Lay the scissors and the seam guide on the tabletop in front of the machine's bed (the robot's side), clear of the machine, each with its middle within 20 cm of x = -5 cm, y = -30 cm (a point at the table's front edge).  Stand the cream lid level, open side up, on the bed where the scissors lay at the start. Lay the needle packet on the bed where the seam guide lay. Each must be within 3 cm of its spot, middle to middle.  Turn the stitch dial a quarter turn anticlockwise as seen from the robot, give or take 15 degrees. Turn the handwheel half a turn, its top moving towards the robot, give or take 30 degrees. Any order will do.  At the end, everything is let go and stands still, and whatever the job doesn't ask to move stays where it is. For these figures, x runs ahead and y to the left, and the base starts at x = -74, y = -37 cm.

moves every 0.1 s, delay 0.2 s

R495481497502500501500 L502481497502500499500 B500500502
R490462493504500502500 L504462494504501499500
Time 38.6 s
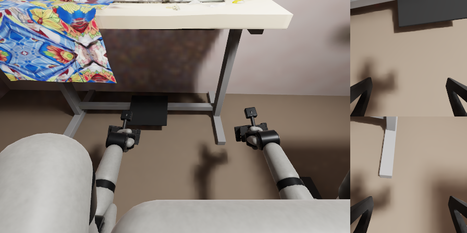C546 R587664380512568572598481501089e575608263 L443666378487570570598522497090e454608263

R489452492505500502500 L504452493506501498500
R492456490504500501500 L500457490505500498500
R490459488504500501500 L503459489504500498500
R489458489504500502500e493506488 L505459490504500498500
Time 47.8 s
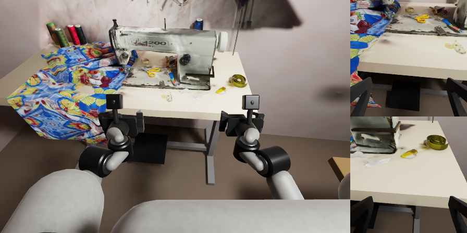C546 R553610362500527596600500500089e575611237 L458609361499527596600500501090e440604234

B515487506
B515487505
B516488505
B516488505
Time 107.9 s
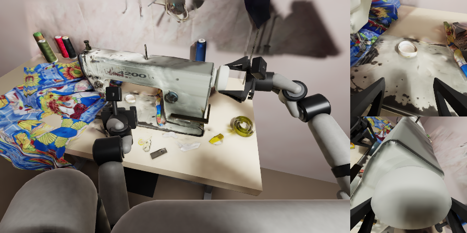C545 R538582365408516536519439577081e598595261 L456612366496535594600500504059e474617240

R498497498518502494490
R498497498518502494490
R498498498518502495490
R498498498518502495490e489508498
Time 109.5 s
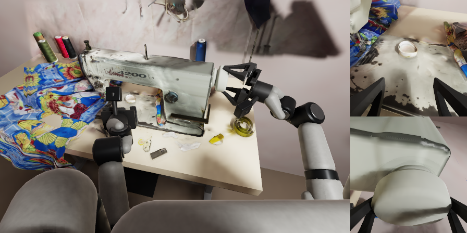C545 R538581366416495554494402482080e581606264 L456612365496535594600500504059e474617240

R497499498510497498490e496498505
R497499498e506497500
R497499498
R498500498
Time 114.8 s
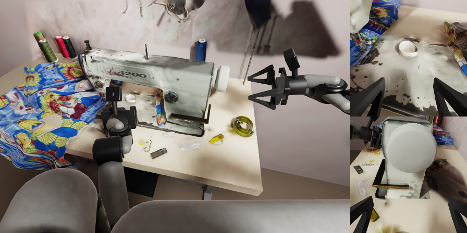C545 R559586359407526525524495597089e619566257 L456612366496535594600500504059e474617240

R501497500
R502498500
R502498500
R501498500
hold
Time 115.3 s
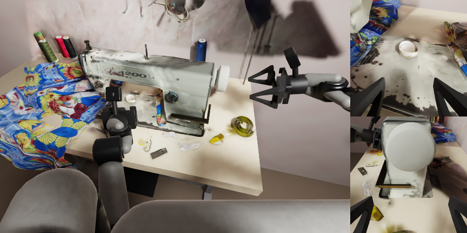C545 R560586359406526523524499597089e619565258 L456612366496535594600500504059e474617240

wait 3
B497503499
B493506498
B490509498
B487512498
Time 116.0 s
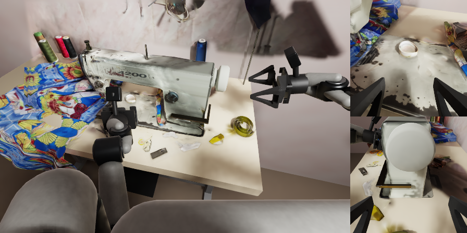C545 R560586359406526523524499597089e619564257 L456612365496535594600500504059e474617240

B486513498
B486513498
B486513498
B486513498
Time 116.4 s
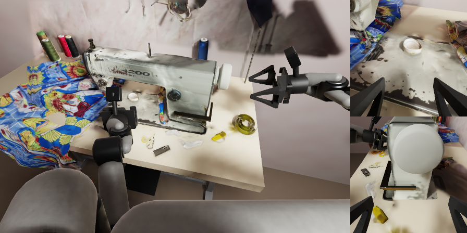C546 R557582356406526521522499598089e618561256 L453609361494535594600500506059e474613236

B486513498
B486514498
B486514498
B486514497
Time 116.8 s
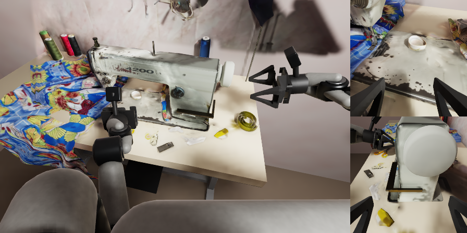C546 R554581364406526520521499598089e617560265 L450608367493535594600500507059e472612243

B486514497
B486513497
B486513498
B486513498
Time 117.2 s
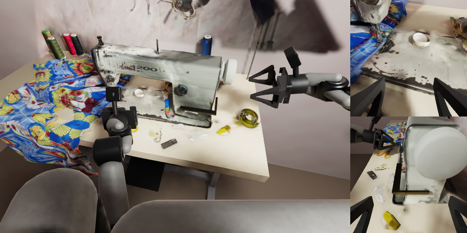C546 R559582361406526523523499597089e619561260 L455609367496535594600500505059e474613242

B486513498
B486514497
B486514497
B486514497
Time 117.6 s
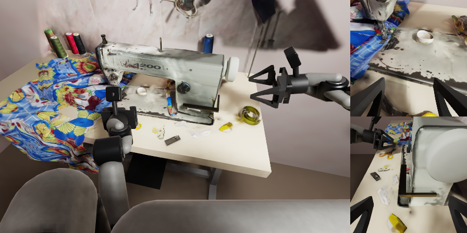C546 R556582360406526522523499597089e616561260 L452609365495535594600500505059e472614241

B486513498
B486513498
B486513498
B486513497
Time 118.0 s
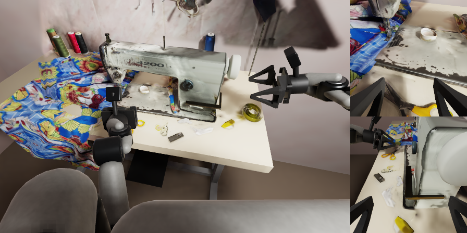C546 R560584358406526522522499598089e621562258 L456611363495535594600500506059e477615238

B486514497
B486514498
B486514498
B486513498
